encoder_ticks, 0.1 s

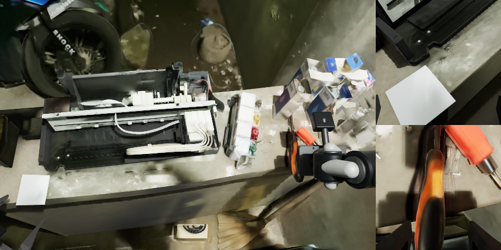R joints -78 45 -112 -77 118 10 19, 443 -330 66, 43 -13 -90, -8 -99 11, 44. L joints -24 84 -75 -93 33 -45 9, 347 341 63, 82 -42 -39, -55 -78 -31, 89. Camera 212 35 713, 46 -9 -88, -7 -100 7
1160,2564,773,1176,3389,2167,2266,44,1778,3009,1199,992,2420,1538,2148,89

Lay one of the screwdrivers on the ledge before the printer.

1149,2535,753,1193,3427,2158,2269,44,1778,3009,1199,992,2420,1538,2148,89
